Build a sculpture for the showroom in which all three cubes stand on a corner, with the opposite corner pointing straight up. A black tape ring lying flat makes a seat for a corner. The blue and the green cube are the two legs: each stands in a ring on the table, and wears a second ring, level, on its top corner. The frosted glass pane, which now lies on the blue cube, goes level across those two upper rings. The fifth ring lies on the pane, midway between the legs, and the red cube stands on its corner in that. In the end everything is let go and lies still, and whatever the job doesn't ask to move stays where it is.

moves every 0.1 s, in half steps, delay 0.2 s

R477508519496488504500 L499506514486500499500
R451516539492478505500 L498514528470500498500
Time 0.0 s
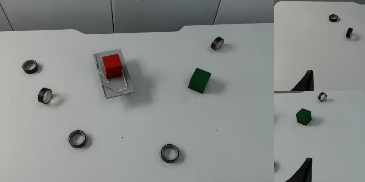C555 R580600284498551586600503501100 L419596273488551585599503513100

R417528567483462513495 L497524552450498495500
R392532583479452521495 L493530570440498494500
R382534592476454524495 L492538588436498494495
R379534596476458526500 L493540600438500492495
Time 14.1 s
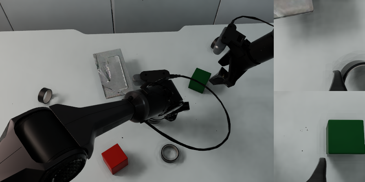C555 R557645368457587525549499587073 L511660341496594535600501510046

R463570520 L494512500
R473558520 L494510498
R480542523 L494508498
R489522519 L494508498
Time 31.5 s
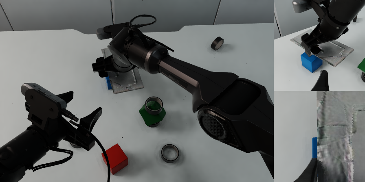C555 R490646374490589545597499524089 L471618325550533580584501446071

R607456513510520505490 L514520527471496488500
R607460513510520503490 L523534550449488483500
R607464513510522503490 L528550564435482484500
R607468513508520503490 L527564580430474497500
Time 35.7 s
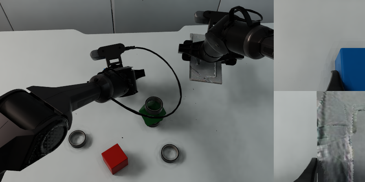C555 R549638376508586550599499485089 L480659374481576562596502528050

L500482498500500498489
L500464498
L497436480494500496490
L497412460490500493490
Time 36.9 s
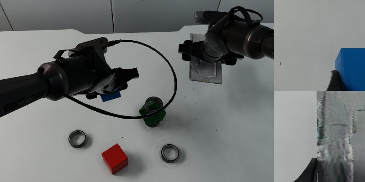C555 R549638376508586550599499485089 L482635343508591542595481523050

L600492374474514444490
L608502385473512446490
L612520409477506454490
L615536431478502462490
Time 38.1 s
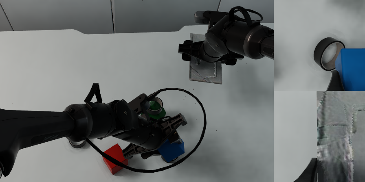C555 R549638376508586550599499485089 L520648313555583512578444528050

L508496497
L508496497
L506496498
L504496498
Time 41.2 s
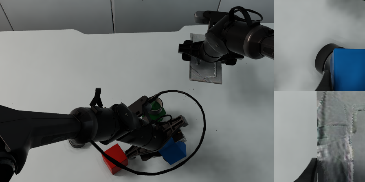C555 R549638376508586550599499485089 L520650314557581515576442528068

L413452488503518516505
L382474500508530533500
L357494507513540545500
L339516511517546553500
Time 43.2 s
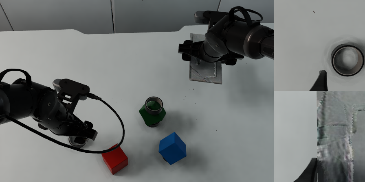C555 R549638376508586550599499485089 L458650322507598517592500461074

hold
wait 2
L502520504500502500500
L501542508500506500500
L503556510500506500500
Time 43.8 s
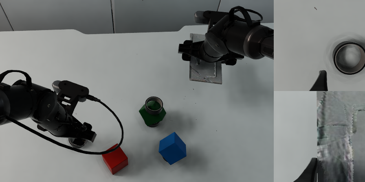C555 R549638376508586550599499485089 L457651321506598517592501461074

L503560512
L505548510
L505536508
L506520506
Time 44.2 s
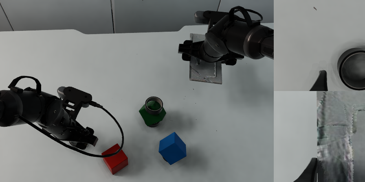C555 R549638376508586550599499485089 L457660323506598517591501459074

L504512504
L504504502
L504500502
hold
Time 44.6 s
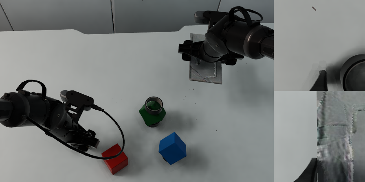C555 R549638376508586550599499485089 L458664324506598517591501459074

hold
L504500500500500498486
L504502502500500498486
L502500502500500500469
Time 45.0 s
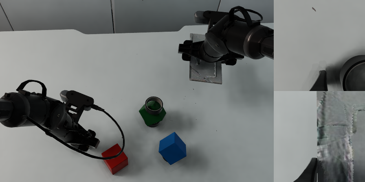C555 R549638376508586550599499485089 L458664324506598517591501459070

L500498502500500500475
L500496502500500500488
L500498502500500500489
L502480502500500500489
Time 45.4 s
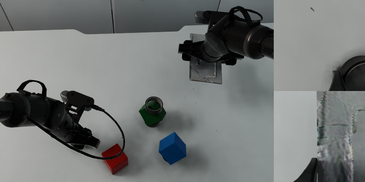C555 R549638376508586550599499485089 L458664324507598517591501459046

L502462502500500500489
L514428501
L528402502502504500490
L552384497502506500490
L571378491500510500490
L591386484500512500490
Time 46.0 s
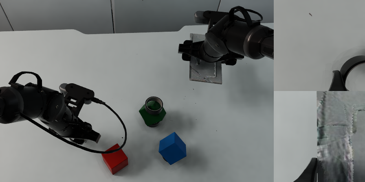C555 R549638376508586550599499485089 L460654324507598516591500459046

L603394481500514502490
L616410476500514502490
L624422474500514502490
L630444473500514502490
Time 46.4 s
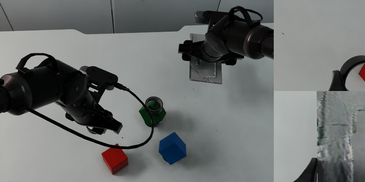C555 R549638376508586550599499485089 L477637322509598516588500452046

L632464473500516502490
L630490473500516504490
L626508472500514504490
L608530475500512504490
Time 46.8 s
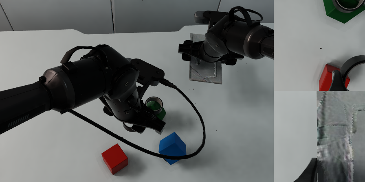C555 R549638376508586550599499485089 L500628318511598515583499444046

L592544480500510502490
L563542486502506502490
L545534493502504502490
L526514500
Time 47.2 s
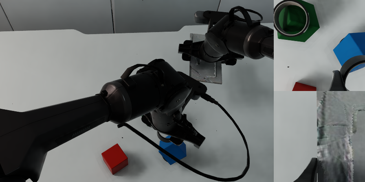C555 R549638376508586550599499485089 L518635314511599513578500437046

L516498503
L510490505
L508488505
L506488504
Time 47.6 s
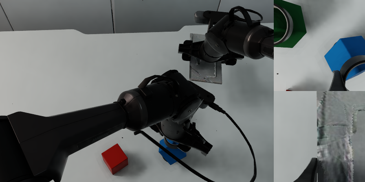C555 R549638376508586550599499485089 L521639313510599512577500437046

L506490502
L506492502
L504494500
L502494500
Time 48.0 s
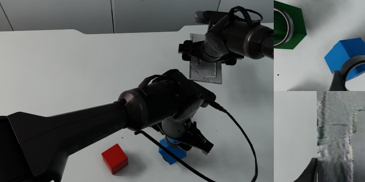C555 R549638376508586550599499485089 L522639314510599513577501437046

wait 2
L500512498
L500526498
L498536496
L496544496
L494540496
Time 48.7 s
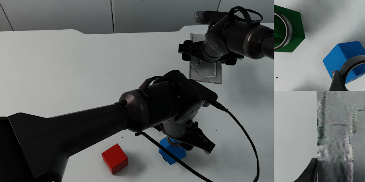C555 R549638376508586550599499485089 L523640314512598515577500437046

L494532496
L494524496
L494520496
L494518498
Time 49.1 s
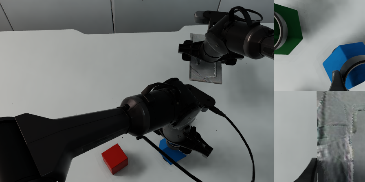C555 R549638376508586550599499485089 L523643314512598515577500437046

L494516496
L494514496
L494514496
L494514496
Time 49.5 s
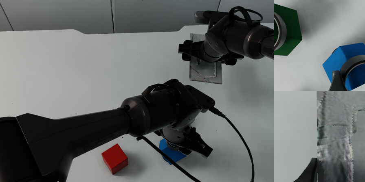C555 R549638376508586550599499485089 L523644314512598515577500437046

L494512498
L496506498500500502525
L498500500500500500525
L498482498500500500518
L498464498
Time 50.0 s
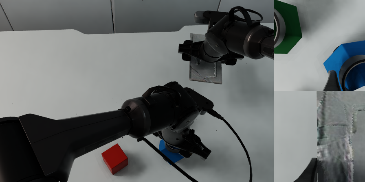C555 R549638376508586550599499485089 L522646313510598514577501437069

L488442493506504500500
L480424493512506499500
R489492485500496500490 L458432491526516498500
R478486468500490500490 L439452488536524498500
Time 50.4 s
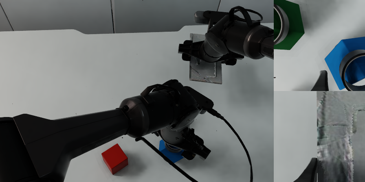C555 R549638376508586550599499485089 L521642313510598515577502436072

R462478443500482500490 L423476489544534495500
R449476428500476500490 L418488491549542491500
R441480418500470500490 L411500488543544483500
R438484414500468500490 L407508484536544474500
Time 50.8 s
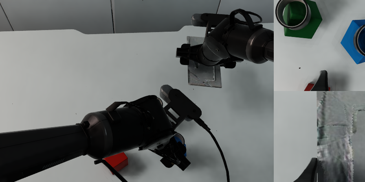C555 R546636370505587550600499491089 L509636310513594532566515427072

R436492412500468502490 L397520479518528463500
R436498412500468502490 L392528473505514454500
R436502410500468502490 L404532472493500455500
R436504410500470500490 L416532474489492457500
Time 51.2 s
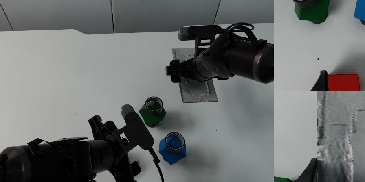C555 R534633353495587549599500510089 L488641305536584541552518417072

R438508414500470500490 L443522482492494469500
R441514416502472500490 L465512488493496478500
R449518426502474502490 L486504497497500488500
R454522433500478502490 L494502502498500494500
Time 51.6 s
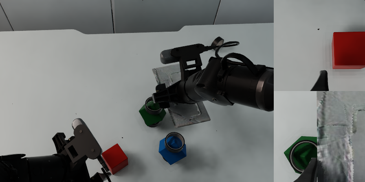C555 R525634340488587548596499526089 L476646301548579538558504419072

R465520452500484502490
R474516464500488502490
R485510483
R492504493
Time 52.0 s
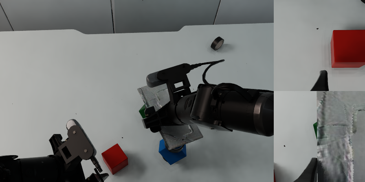C555 R519637329482587546593499538089 L475646301552577537557501418072

R496502498
hold
hold
hold
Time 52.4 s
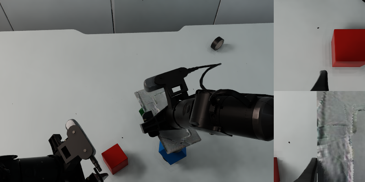C555 R517637328480587546592500540089 L475647301552577537558501418072

R498516500 L502498500
R500530502 L504496500502500498500
R500538502 L504494500
R502542500 L504494502
R502534500 L504494502
R504526502 L504494502
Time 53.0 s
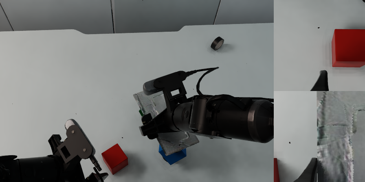C555 R517641328479586546591500540089 L475647301552577537559500419072

R504518502 L504494502
R504514502 L504494502
R506514500 L504494502
R506512500 L504494502
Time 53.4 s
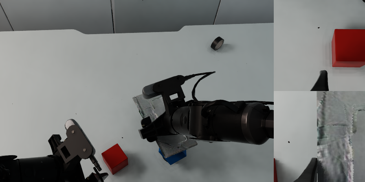C555 R516643328479586547591501541089 L475647301552577537559500419072

R506512500 L502496502
R506512500 L502496502
R506510502498502498514 L502496502
R506506500498502498511
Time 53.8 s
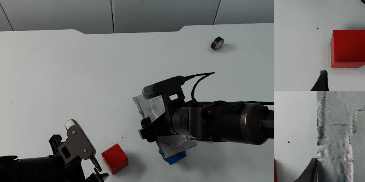C555 R516644328479586547591501541089 L475646301552577537558500419072

R506486496500500498508
R509470493
R520448497504500500500
R534436506508502503500
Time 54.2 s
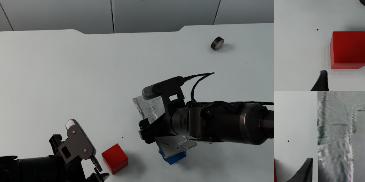C555 R516643327478586546591501542099 L476646301552576538558500419072

R555442542516502505500
R575454571522504507500
R588476596521508513493
R589486608523512520493
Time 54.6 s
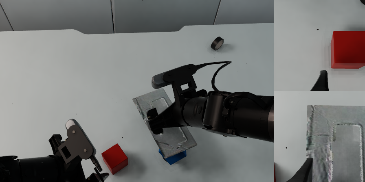C555 R522634331476582552592501540099 L476646301552577538558500419072

R591498614518516525492
R589510614514520529495
R589520614514516527494
R588518620521510523500
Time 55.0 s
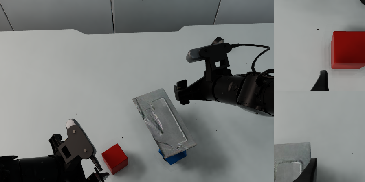C555 R537632350472573563594508532090 L476646301552576538558500419072

R586518624525500518494
R586520624529490512500
R586526622532480504494
R584530618534472500500
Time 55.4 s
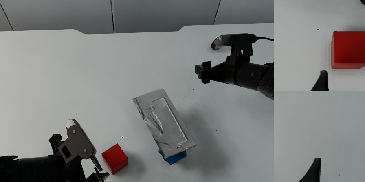C555 R555639372467561572594518528082 L476646301552576538558500419072

R581538612536466498494
R577546605538464499500
R568550589538466497500
R559550574536468496500
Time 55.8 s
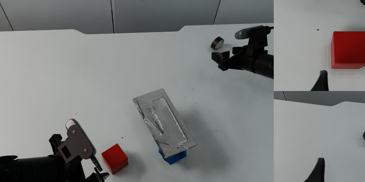C555 R568646389456549575589514543075 L476646301552576538558500419072

R543538553528474496500
R528526536522480495500
R513510521514488497500
R505498510510494499500
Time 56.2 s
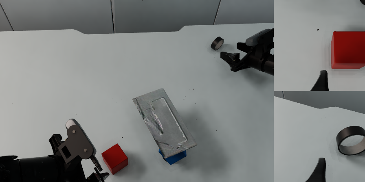C555 R577656401444537574581504559074 L476646301552576538558500419072

R504492506506498498500
R504492504
R504492506
R504492506
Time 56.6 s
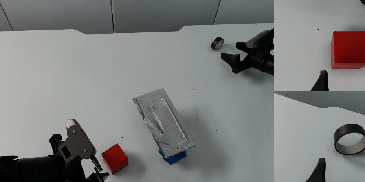C555 R578657403441535573578502562074 L476646301552576538558500419072

R504494504
R504496502
R504498502
hold
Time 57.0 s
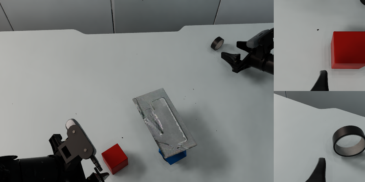C555 R578657403441534573578500562074 L476646301552576538558500419072

hold
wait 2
R483506515
R468512528500498502500
R459518539
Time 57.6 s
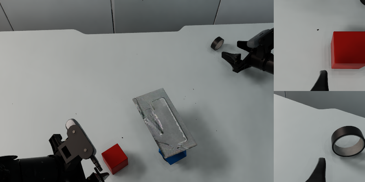C555 R579656403441534574578500562074 L476646301552576538558500419072

R451522545
R461522538
R472520530
R483516519
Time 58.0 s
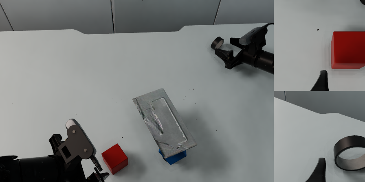C555 R572659410440532573577500564074 L476646301552576538558500419072

R489512513
R492510505
R494508504
R494508502
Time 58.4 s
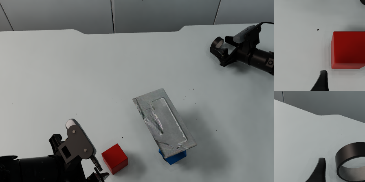C555 R571660413440532574578500563074 L476646301552576538558500419072

R494508502
R494510502496502498485
R492508501496502498485
R496504500498500498469
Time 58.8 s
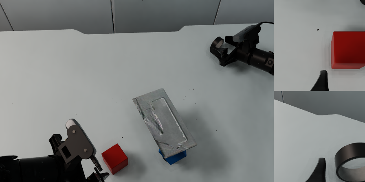C555 R571660413441532574578500563070 L476646301552576538558500419072

R500502498498500500475
R502500498500500500488
R502500498500500500489
R500482498500500500489
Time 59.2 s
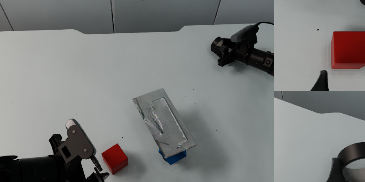C555 R570661413441534573578500562047 L476646301552576538558500419072

R500464498500502500489
R495442490491508507490
R489426485485516513490
R476426468472530524490
R467432456464540532490
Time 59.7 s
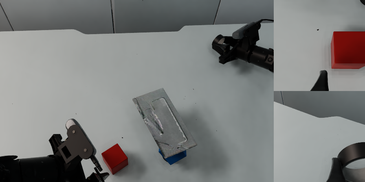C555 R570656412442535574580503561047 L476646301552576538558500419072

R462442443459550537490
R460450437457554539490
R460456431459556541490
R461458429459558543490
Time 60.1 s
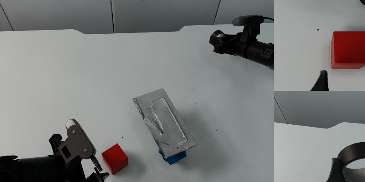C555 R563645402455544578589530534047 L476646301552576538558500419072

R457462421459556541490
R454466415457554537490
R442470400458542523490
R435472387459532509490
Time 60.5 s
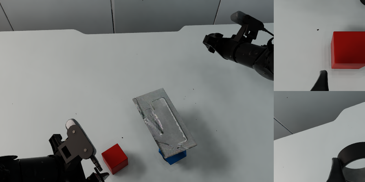C555 R555638391468553579586551501047 L476646301552576538558500419072

R432474377462518496490
R430478373463510490490
R436484378460516497490
R442488384457526509490
